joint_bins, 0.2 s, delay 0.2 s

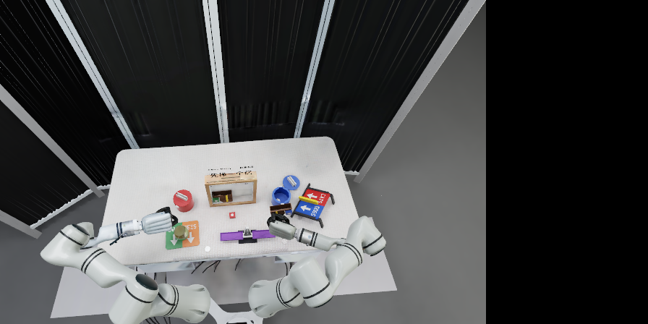R joints 31 -76 -8 -77 -125 76 -79, 344 -206 101, 80 -3 -60, -2 100 -7, 7, tips -13 100 102, -31 110 130, -29 87 77, -41 86 60, -60 81 54. L joints -42 -63 14 -67 132 89 41, 346 248 163, 51 -11 -85, -20 -98 0, 19, tips 16 95 109, 41 112 136, 36 84 80, 49 85 63, 64 81 53. Camera -121 -46 1233, 55 -2 -83, -6 -100 -1

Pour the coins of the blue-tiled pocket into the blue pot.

136 139 123 142 123 131 142 0 128 128 128 128 128 128 128 128 128 128 128 128 128 128 128 128 128 128 128 128 128 128 44 128 128 128 128 128 128 128 128 128 128 128 128 128 128 128
